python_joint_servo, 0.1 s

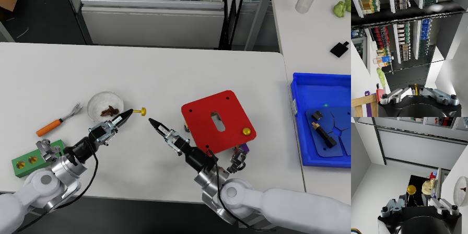R joints 3 48 -77 107 145 25 -29, 487 96 224, 56 81 15, 26 0 -97, 34. L joints 43 -19 23 -108 -137 4 33, 509 158 234, 68 -71 18, -26 0 97, 5. Camera 167 14 896, 45 3 -89, 7 -100 0
right.servo_j([0.045, 0.832, -1.340, 1.870, 2.532, 0.431, -0.499])
right.gripper.move(0.034)
left.servo_j([0.743, -0.324, 0.403, -1.886, -2.387, 0.063, 0.578])
left.gripper.move(0.005)

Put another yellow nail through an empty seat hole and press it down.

right.servo_j([0.046, 0.832, -1.338, 1.870, 2.533, 0.431, -0.500])
left.gripper.move(0.000)
